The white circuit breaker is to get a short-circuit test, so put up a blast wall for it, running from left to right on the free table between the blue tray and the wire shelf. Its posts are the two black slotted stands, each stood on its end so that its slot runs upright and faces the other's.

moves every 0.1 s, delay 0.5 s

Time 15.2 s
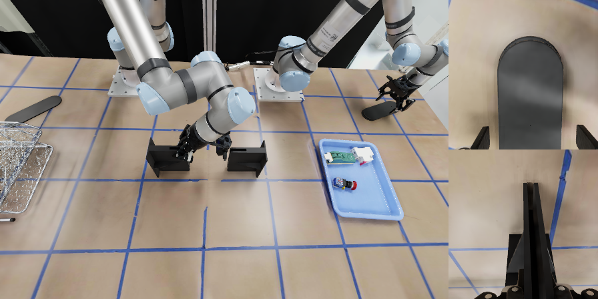C560 R467643326438578499502500400022 L712669411500600500462501592088

hold
R500500500500500500529 L501500500
R500499500500500500529 L501501500
R500499500500500500529 L501505500
R500499500500500500529 L501509500
R501496500500500500518 L501514500
R503493500 L500517500
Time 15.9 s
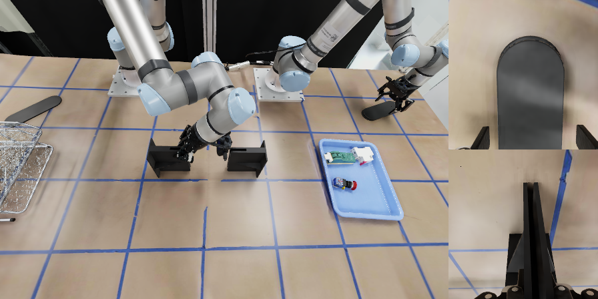C560 R468643326438578499503500400022 L712669411500600500462501592088

R510479500 L500518500
R517465500 L500518500
R525449501 L500514500
R530437501 L500510500
R529440501 L500506500
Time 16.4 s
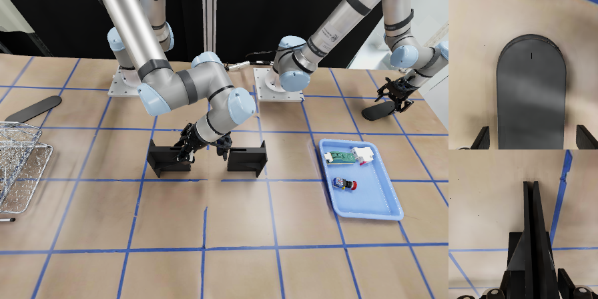C560 R468643326438578499503500400050 L712671411501600500462501592088

R525446501 L500504500
R518462501
R511475501
R507487501
R503494501
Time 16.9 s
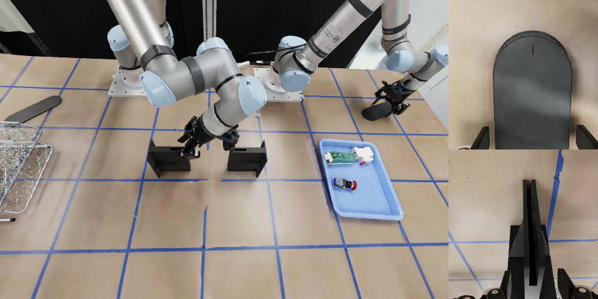C560 R474630325437578499503500400050 L712676411501600500462501592088

R502498501
hold
hold
hold
hold
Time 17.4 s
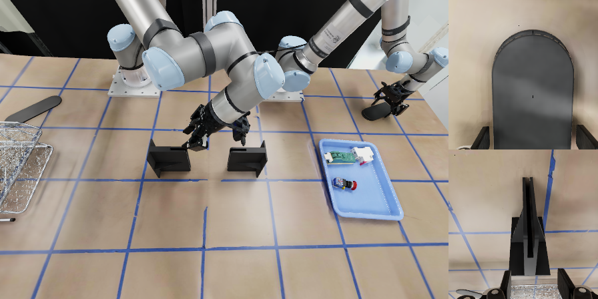C560 R478621326438578498503500400050 L712676411500600500462501592088

hold
L500498500
hold
hold
L500499500
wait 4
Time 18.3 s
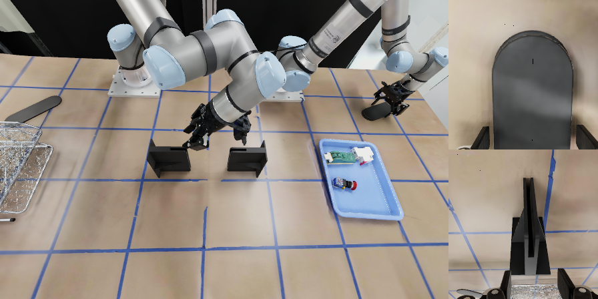C560 R479621326438578499503500400050 L712676411500600500462501592088

L500500500500501500460
L500500499500501500460
L500500499500501500460
hold
L500500500500500500460
L500500500500500500460
L500500500500500500509
L500500500500500500509
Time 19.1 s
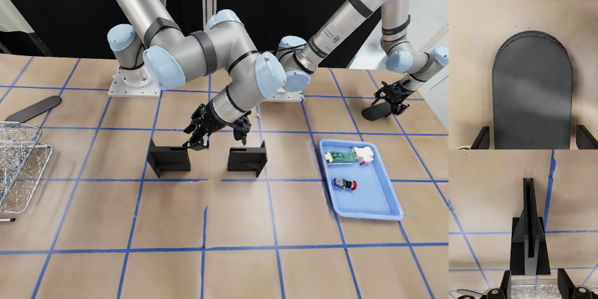C560 R479621326438578499503500400050 L712676411500600499462501593077

L500500500500500500509
L500501500500500500509
L500501500500500500508
hold
hold
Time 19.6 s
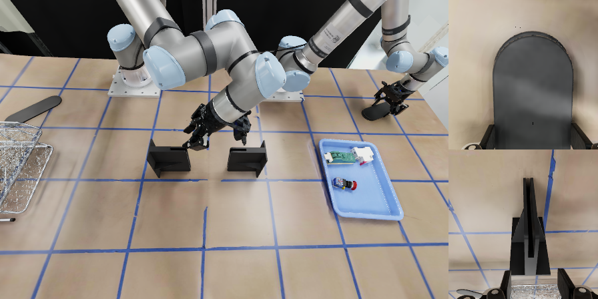C560 R479621326438578499503500400050 L712676411500600500462501593077

hold
L500501500500500500460
L500501500500500500460
L500501500500500500460
hold
L499500500500500500460
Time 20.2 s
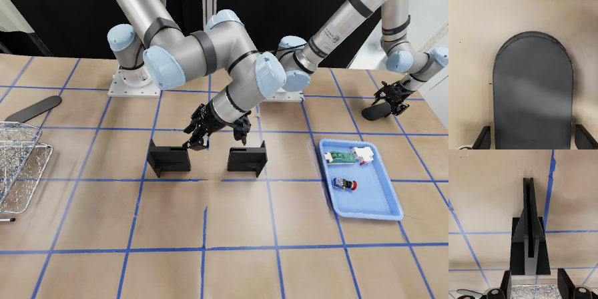C560 R479621326438578499503500400050 L712676411501600499463501593086

L499500500500500500460
R501497500500500499490 L499498500500500500460
R503495501500500498490 L499495500
R511483504501500491490 L499482500
R518471508501501484490 L499468500
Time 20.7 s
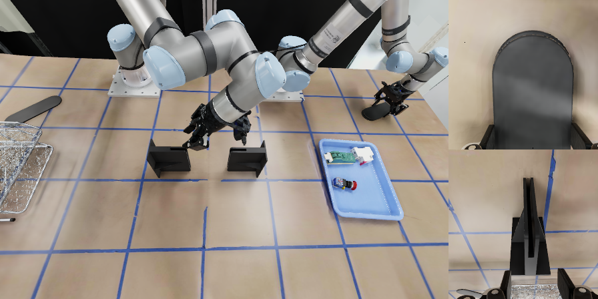C560 R479621326438578499503500400050 L712676411501600500463501593077

R531450514501501473500 L500449500
R541433519501501464500 L501435500
R549421522501500458500 L493431495499501499490
R554413525500500454500 L486430489497501499490
R549420522500500458500 L466439476494503498490
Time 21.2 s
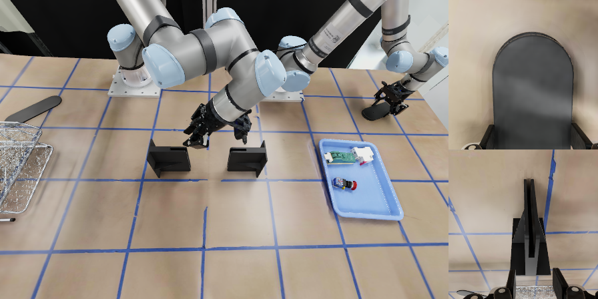C560 R480619327441580499503501400040 L711674411500600500463500593077

R543428520500500463500 L448448464491504498490
R531447514500499474500 L427456450488506497490
R521463510500499482500 L411463441486507497490
R513478505500500490500 L400465434485507497490
R507487503499500494500 L394467430484508496490
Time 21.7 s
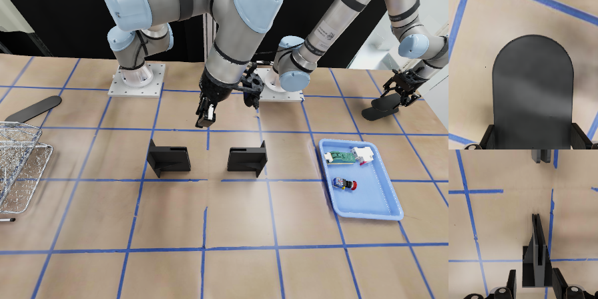C560 R493598333476597501502501400040 L709656410500600498463502593077

R504493501499500497500 L391467428483508496490
R502496500 L389468427482508496490
R501498500 L388468427482508496490
L388468427482509496490
L387467430482509496490
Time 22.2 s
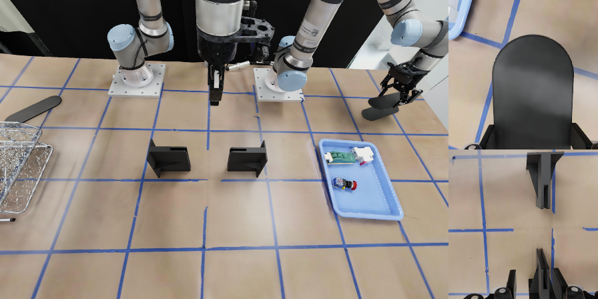C560 R500585336498600501502501400040 L685644393503599485470515594077

L385467432482509496490
L383467437482509497490
L381467441482508497490
L378467445482508497490
L377467448482508497490
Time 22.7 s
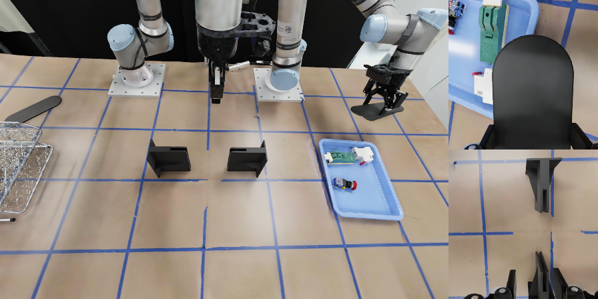C560 R501584336500600500503500400040 L652634371505594467479534592077

L375467451482509497490
L375467453481508496490
L373470458479507497490
L371474463477506497490
L368480472473505498490
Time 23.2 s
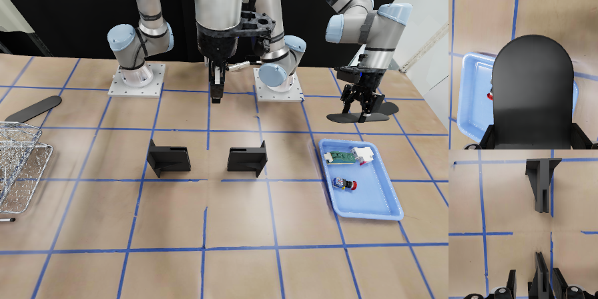C560 R501584336500600500503500400040 L616625352504586450488550586077

L366484480469503499490
L364488488466502499490
L363491494463501500490
L362492498462501501490
L361494500461501501490
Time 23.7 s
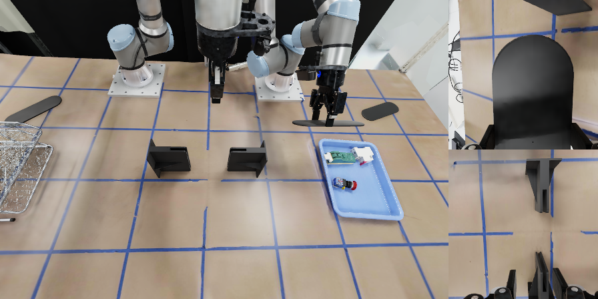C560 R501584336500600500503500400040 L579617338503574433497567574077

L361494501461501501490
L362496503461500501490
L373498504465500502490
L384500505468500502490
L409502506475500502490
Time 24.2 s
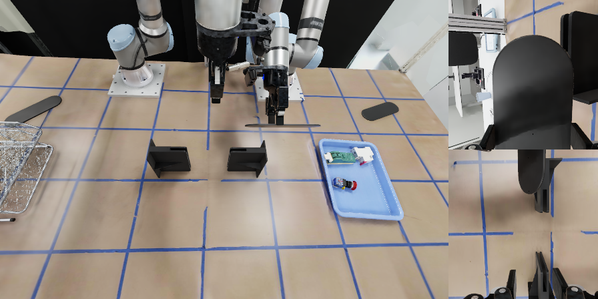C560 R501584336500600500503500400040 L538614333503546411501589546077

L431502505481500501490
L456502504488500501490
L474501502493500500490
L487500501496500500490
L494499500
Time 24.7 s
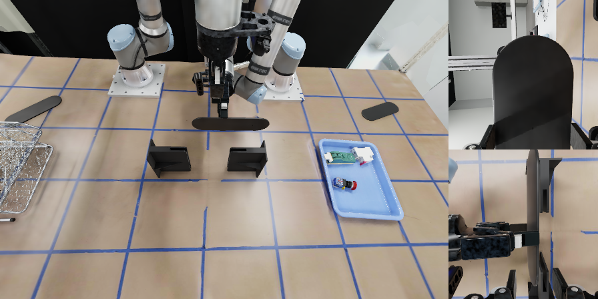C560 R501584336500600500503500400040 L500612333502510401501600510077

L497498500
L499498500
hold
hold
hold
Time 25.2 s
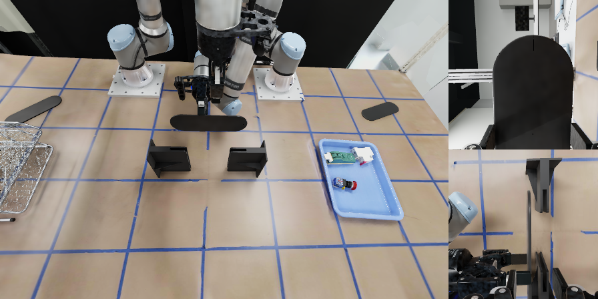C560 R501584336500600500503500400040 L489613334502500400500600500077

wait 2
R500503500
R500505500
R500519501
R500532501
R500548502
R500559503
R500559503
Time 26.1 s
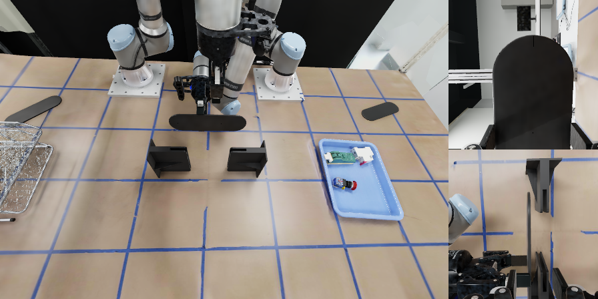C560 R501585336500600500503500400040 L489613334502499400500600499077

R500556503
R500542503
R500529502
R500517502
R500510501
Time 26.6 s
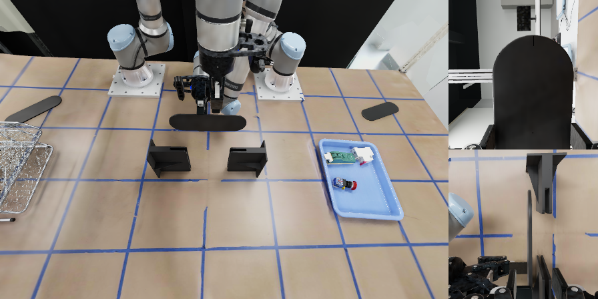C560 R501597336500600500503500400040 L489613334502499400500600499077

R501505501501500500460
R501503501501500500460
R501502501501500500460
hold
R500500501500500500476
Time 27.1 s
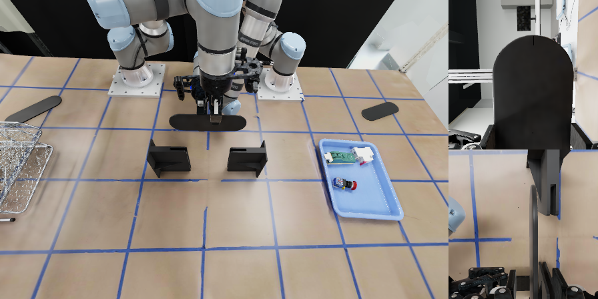C560 R501607337500600500502500400040 L489613334502499400500600499077

R500500500500500500492
R500500501500500500493
R500500500500500500493
R500500500500500500493 L499500500500500500514
L499500500500500500511
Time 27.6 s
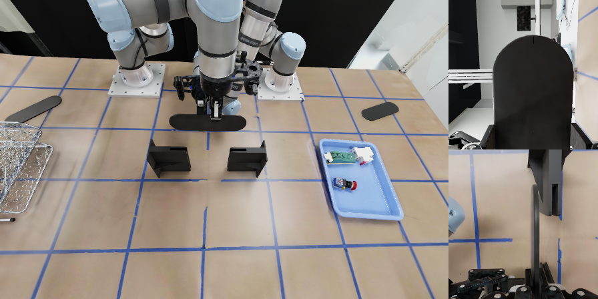C560 R501608337500600501502501400007 L489613334502499400500600499077

L500500500500500500511
L499500500500500500511
L500500503500500500510
L500501506
L500501516
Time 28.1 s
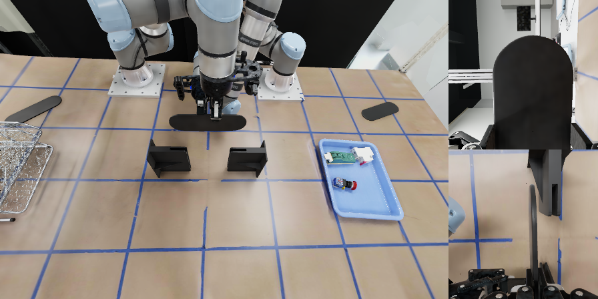C560 R501608337500600501502501400007 L489613334502499400500600499077

L500501526
L503501534502500500500
L507500538
R500503496 L524501531509500501500
R500506493 L541503523515500501500
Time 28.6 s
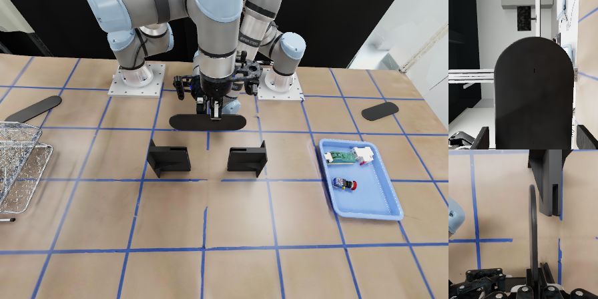C560 R501608337500600501502501400007 L489613335502499400500600499088

R501514486 L568505513526500501500
R501520479 L591508506534500501500
R501524473500501500493 L611511503541499501500
R501526470 L624514503546499501500
R501523474 L632517505549499502500
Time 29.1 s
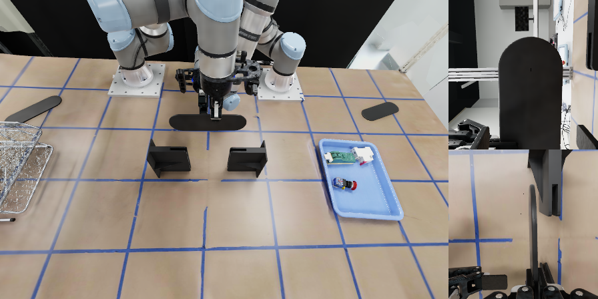C560 R501608337500600501502501400007 L492613344502503400500600503088

R501519478 L635518507551499503500
R501512485 L637518510551499503500
R500507490 L640517511551498504500
R500504494 L645517516547497504500
R500502497 L649515521543496505500
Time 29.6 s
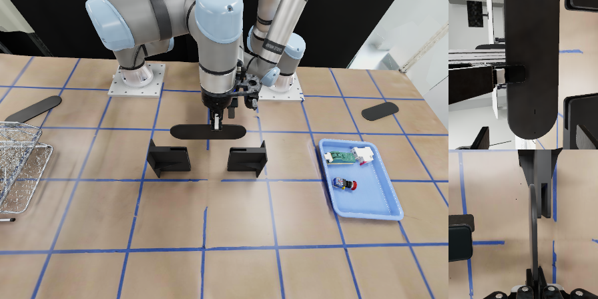C560 R502615330500600501502501400007 L521613343502540408501592540088

R500500498 L651516528536495506500
L648518535529493507500
L640519538522492507500
L634520539517492506500
L630521540514492505500
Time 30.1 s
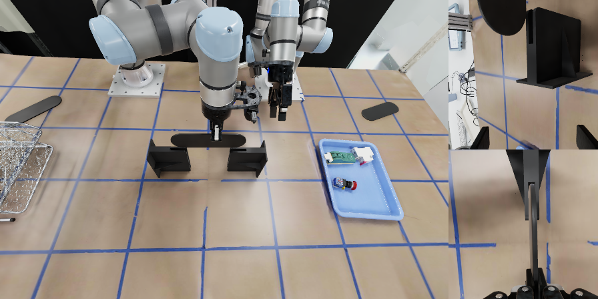C560 R502618327500600501502501400007 L559619343504577436500564577088

L628522542513492504500
L625523548512492503500
L622524554512492503500
L619524561512492503500
L617524567512491503500
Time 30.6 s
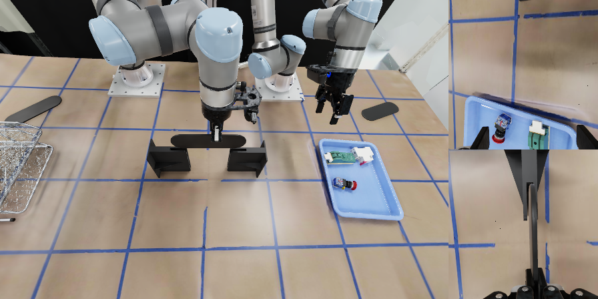C560 R502618326500600501502501400007 L603624352504591460491541591088

L615524570512491503500
L614524573512491503500
L614524574512492503500
L613525574513492503500
L613525574513492503500
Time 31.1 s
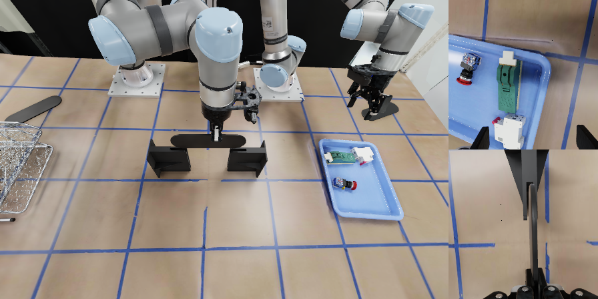C560 R502618326500600501502501400007 L640631367504596472482528594088

L613525574513492503500
L608526571512492503500
L604527568511492503500
L586535557509493502500
L570542547507494502500
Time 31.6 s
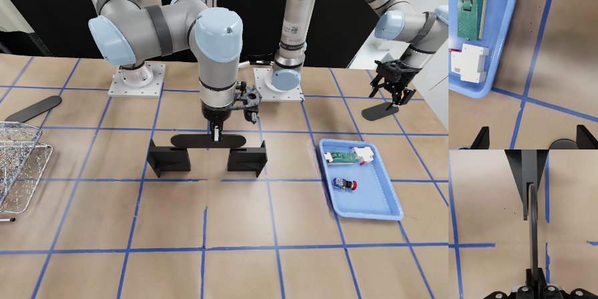C560 R502618326500600501502501400007 L675638388503599485473515595088

L548554532505496501500
L530562521503498501500
L517565512
L508566507
L502556504
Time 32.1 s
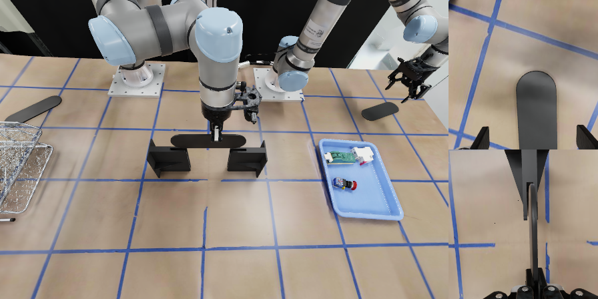C560 R502618326500600501502501400007 L706646407501600497465504594088

L500546502
L499531501
L498520501
L498512501
L498507501
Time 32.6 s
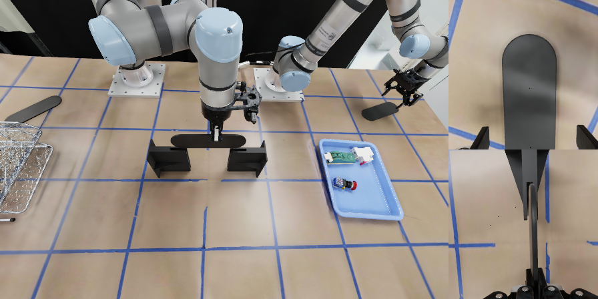C560 R502618326500600501502501400007 L714664412501600499463501593088

L498504501
L498503501
L498502501
hold
hold
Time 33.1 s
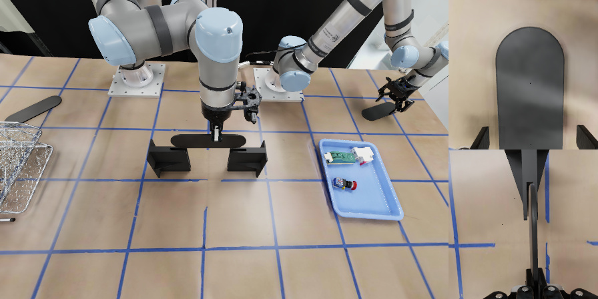C560 R502618326500600501502501400007 L714671412501600499463501593088

hold
hold
hold
R500502500
R500503500
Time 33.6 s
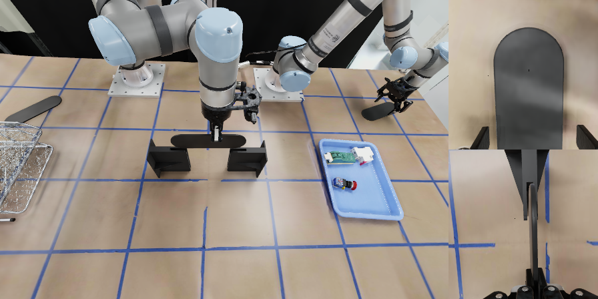C560 R502618326500600501502501400007 L713672412501600499463501593088

R500505500
R499507499
R499509499
R499511499
R499513500
R499514500
R500514500
R500513499
R500510499
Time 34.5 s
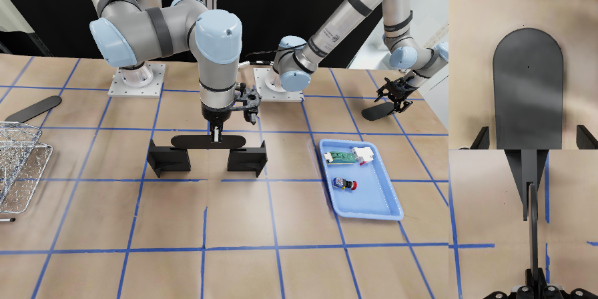C560 R502619326500600501502501400007 L713672412501600499463501593088

R500508499
R499506500
R499504500
R499503500
R499502500
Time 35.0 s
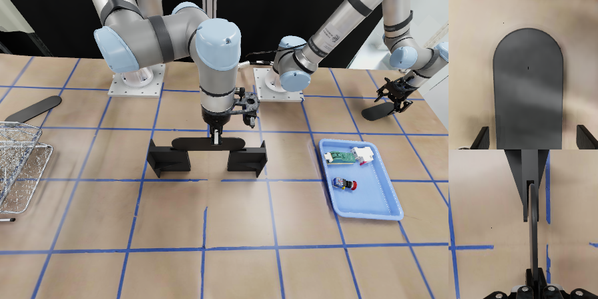C560 R502623326500600501502501400007 L713672412501600499463501593088

R499502499
hold
hold
hold
hold
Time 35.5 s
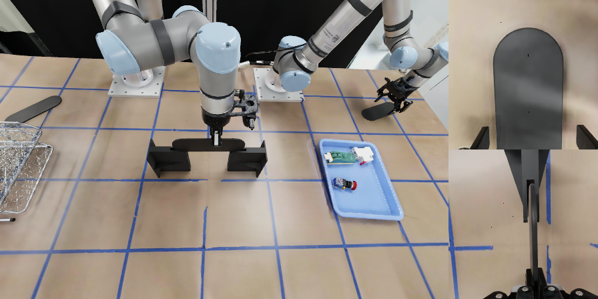C560 R502624326500600501502501400007 L713672412501600499463501593088

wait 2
R501501500 L499502499
R501502500 L498503498
R501510500 L495508496
R501518501 L491512494
R500532501 L491515495
R500543501 L493517496
R500552501 L495516498
R500559501 L497514499
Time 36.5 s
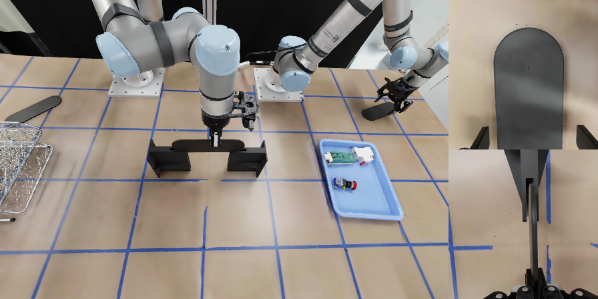C560 R502625326500600501502501400007 L713672412501600499463501593088

R500562501 L498511500
R500564501 L498508500
R500560501 L498505500
R500556501 L498504500
R500545501 L498503500
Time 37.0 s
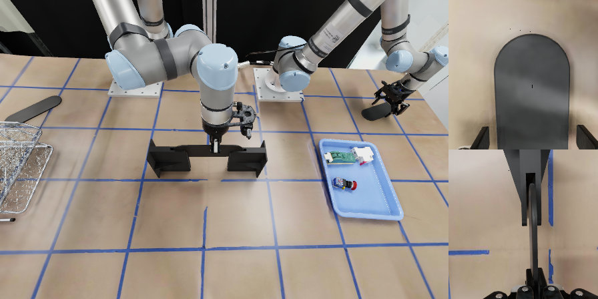C560 R502636326500600501502501400007 L711676411501600499463501593088

R500535501 L499502500
R500525501
R500517501
R500511500
R500507500
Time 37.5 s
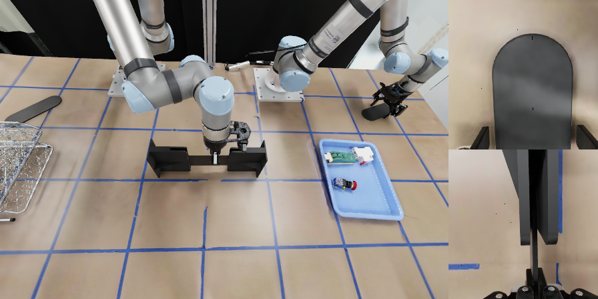C560 R502654326500600501502501400007 L711677411501600499463501593088

R500504500
R500502500
hold
hold
hold
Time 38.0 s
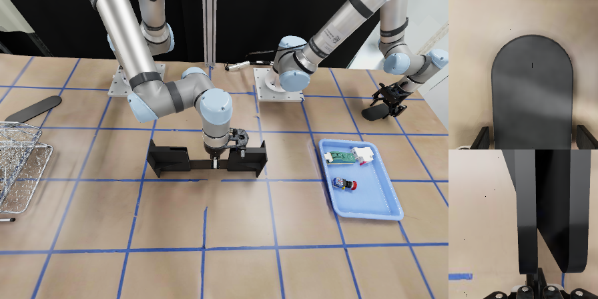C560 R502660326500600501502501400007 L711678411501600499463501593088

L500500500500499500460
L500500500500499500460
L500500500500499500460
hold
L500500500500500500460
L500500500500500500460
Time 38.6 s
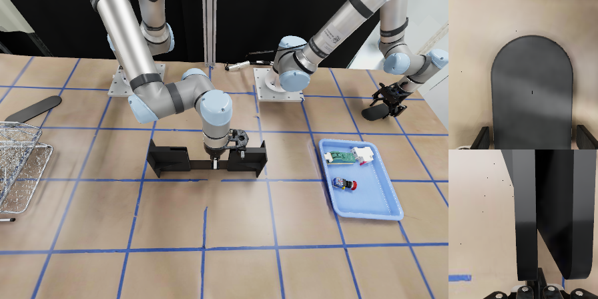C560 R502661326500600501502501400007 L711678411500600499463501593088

L501500500500500500460
hold
R500500500500500500534 L501498500
R500500500500500500533 L500495500
R500500500500500500533 L500482500
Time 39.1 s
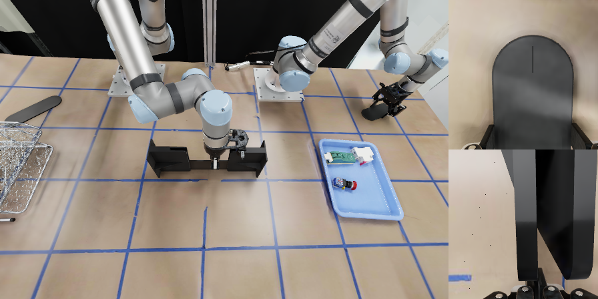C560 R502661326500600501502501400007 L711677411500600499463501593077

R500500500500500500533 L500469500
R500497500500500500520 L500451500
R500494500500500500505 L500437499
R500479500 L492433494499501499490
R500463500 L485432489497501499490
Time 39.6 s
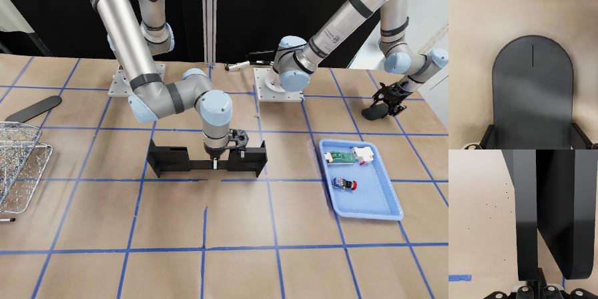C560 R502661326500600501502501400020 L711677411500600499463500593077

R500439499 L465441476494503498490
R500419500 L448449464491504498490
R500404501 L427457450488506497490
R500394502 L411463440486507497490
R500390507 L400466433484508497490
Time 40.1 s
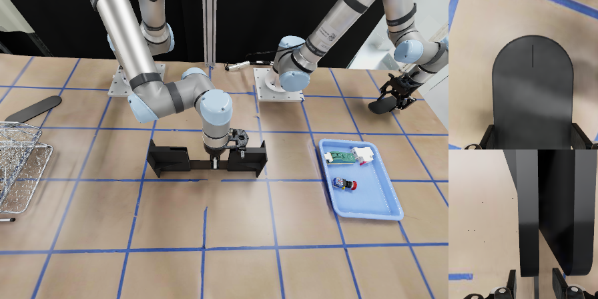C560 R502658326500600501502501400040 L710661410500600499463501593077

R499388512 L394468430483508497490
R499388519 L391468428483508496490
R499388524 L389468427483508496490
R498395526 L388468427483509496490
R498401527 L388468427482509496490
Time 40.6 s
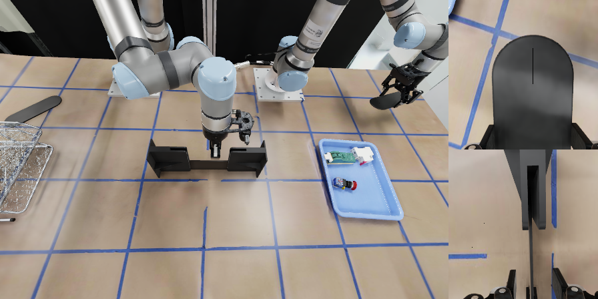C560 R501633326500600501502501400040 L691646397503599488468512594077

R498421522 L387468430482509496490
R499438518 L385468432482509497490
R500459512 L383468437482509497490
R500475508 L381468442482509497490
R500486505 L379467446482509496490
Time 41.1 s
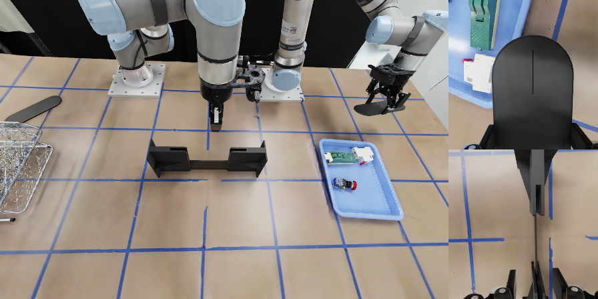C560 R501600332500600501502501400040 L658637375505595470477530593077

R500492503 L377467448482509496490
R501496502 L376467451482508496490
R501497501 L375468453481508497490
R501498501 L373471459479507497490
L371475464476506498490
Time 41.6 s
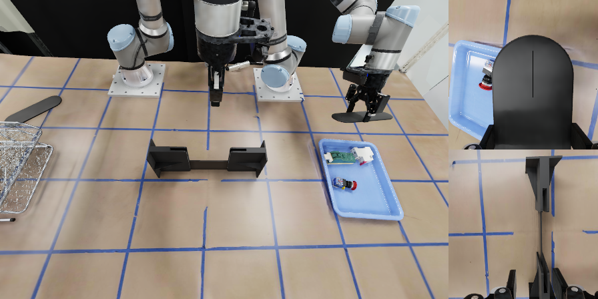C560 R501586336500600501502501400040 L623627355505588453487547587077

L368481473472505498490
L366486481469503499490
L364490488465502499490
L362493494463501500490
L361494498462501500490
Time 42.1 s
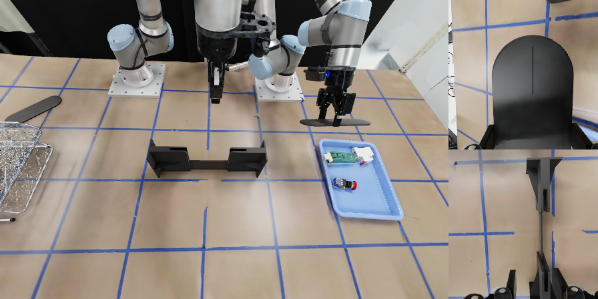C560 R501585336500600501502501400040 L586618340504577436496564577077

L360496501461501501490
L360496502461501501490
L361498504462501501490
L374500505465500501490
L386502506469500501490
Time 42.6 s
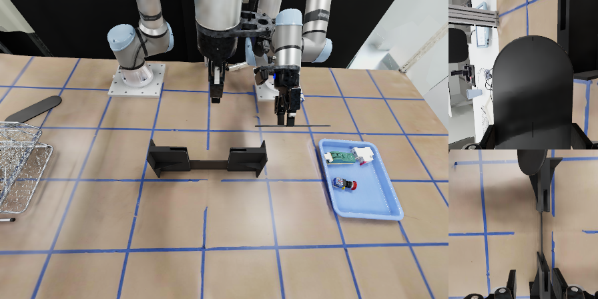C560 R501584336500600501502501400040 L547615333504552415500585552077

L412503506476500501490
L435504505482500501490
L459503504489500501490
L476502503493500501490
L488501502497500500490
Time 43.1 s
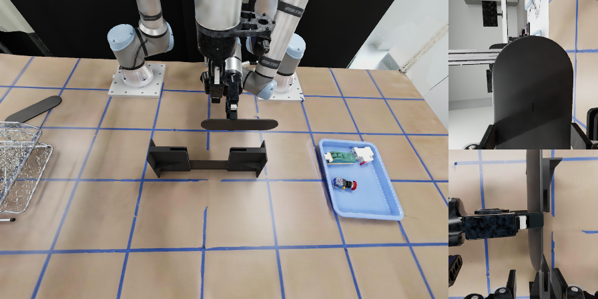C560 R501584336500600501502501400040 L506612332503515401501599515077

L494501501
L498501501
hold
hold
hold
